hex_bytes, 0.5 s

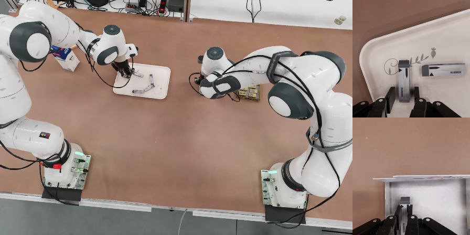R 184 1062 671, 6 98 17, 100 -6 -4, 14. L -276 1068 740, -2 100 1, 92 2 -38, 34. Camera 1085, 2 91 41, 100 -2 0

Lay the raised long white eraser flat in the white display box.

8017FC801800800800FF77FD8037FE8008008009D2
